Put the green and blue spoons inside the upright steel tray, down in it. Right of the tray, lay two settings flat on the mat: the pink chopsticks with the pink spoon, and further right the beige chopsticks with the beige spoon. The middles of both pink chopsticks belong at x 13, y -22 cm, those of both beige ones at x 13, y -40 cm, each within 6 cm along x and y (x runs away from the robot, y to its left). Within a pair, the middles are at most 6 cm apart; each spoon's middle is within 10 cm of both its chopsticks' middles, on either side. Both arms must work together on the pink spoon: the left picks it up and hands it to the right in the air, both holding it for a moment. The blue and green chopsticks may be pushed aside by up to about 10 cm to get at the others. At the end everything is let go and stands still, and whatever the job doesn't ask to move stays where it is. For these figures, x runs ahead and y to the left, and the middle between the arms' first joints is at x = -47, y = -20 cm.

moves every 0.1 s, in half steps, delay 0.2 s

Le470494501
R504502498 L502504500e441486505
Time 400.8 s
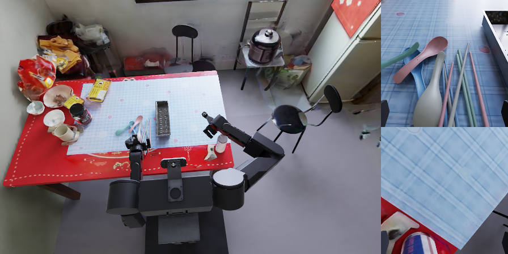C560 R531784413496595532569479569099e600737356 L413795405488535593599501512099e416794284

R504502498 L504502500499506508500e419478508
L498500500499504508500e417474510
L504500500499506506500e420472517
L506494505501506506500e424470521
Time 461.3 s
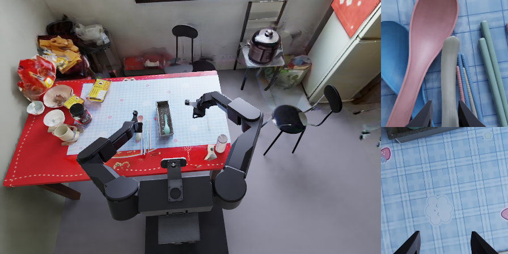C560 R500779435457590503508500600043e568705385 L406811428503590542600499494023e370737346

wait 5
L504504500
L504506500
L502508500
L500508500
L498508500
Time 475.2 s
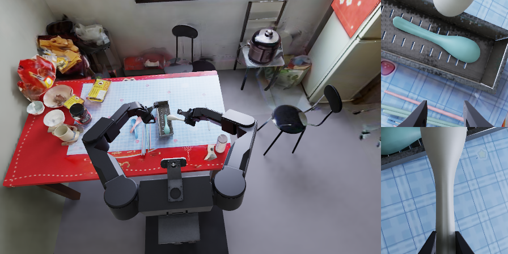C560 R486796435454584528525482595016e566721385 L435788430539591510551487415031e379720362

R512500499497520506500 L435502488502478500500
R516500505495528506500 L432502494506468503500
R508498501497518506500 L443500489504478500500
R510500501498520504500 L437502486504478500500
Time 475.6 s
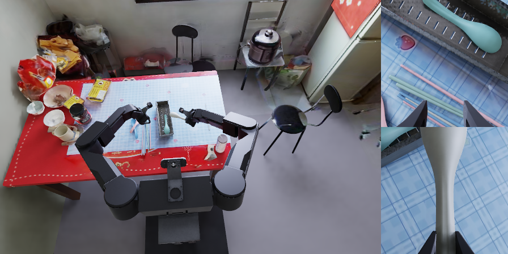C560 R489797437458584534543485589016e568723383 L425789430535592520566491425031e373720356

R516500505496530504500 L432500494506468503500
R508498501497518506500 L443500489504480502500
R510500501497518506500 L437502488504478502500
R517500508495530506500 L428500493506468503500
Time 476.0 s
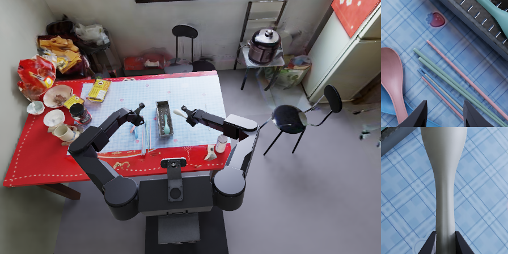C560 R492798438463584540558487580016e570726382 L414790429529592528578495438031e367720350

R512498503497520506500 L443500489504478502500
R510500501497520506500 L441506490504478502500
R518500506495530506500 L440510498506472503500
R518504506495534506500 L455532504504480502500
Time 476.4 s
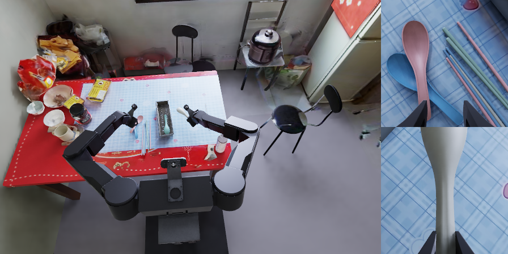C560 R495799440468584544571490570016e571729381 L404792428521591535588498452031e363721345

R516504505495534506500 L473550512500492500500
R512504505495532508500 L487536511
R513500507495532508500 L493518509
R507502507495532508500 L519504508
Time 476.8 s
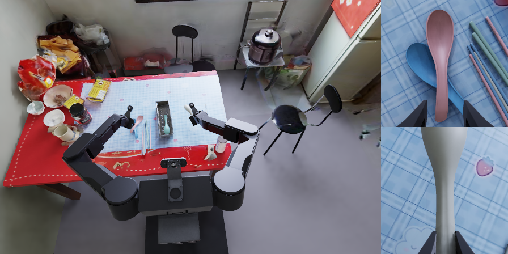C560 R503801443479585549587493548016e571732380 L396797429516591539592500462031e362723343

R507502507497534506500 L524502506
R507506507495534506500 L526502506
R505510507495534508500 L524502506
R507524509497524506500 L518502504
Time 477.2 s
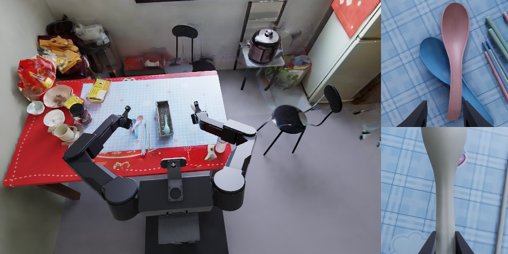C560 R507802444490585551597497525016e570736379 L394798429515591539593500464031e362723343

R505534507498510504500 L508502501
R510538503496508502500
R508528505498508502500
R500520504
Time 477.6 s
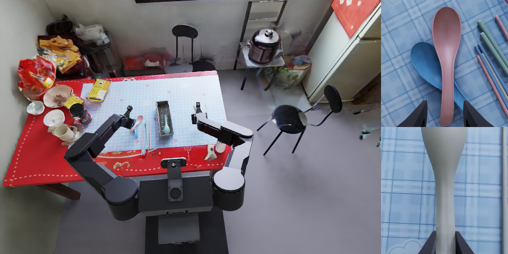C560 R508806444494586550599499512016e567740379 L396799430516591538593499462031e363724344

R498516504
R498516502
R498514502
R498516502
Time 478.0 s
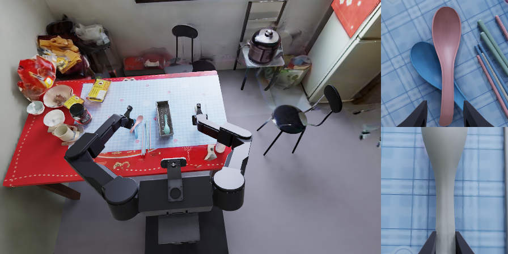C560 R509811445495586550599499510016e565742378 L396799430516591538593499462031e363724344

R496516502
R498510502
R498504502
R498498504
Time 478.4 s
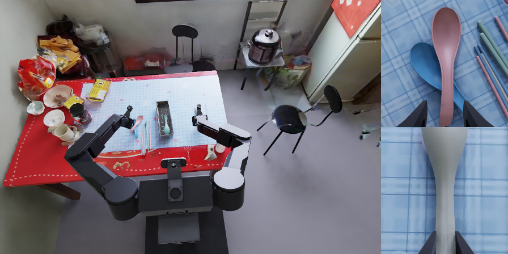C560 R509813445495587550599499510016e565743378 L397799430516591538593499462031e363724344

R498498504
hold
hold
hold
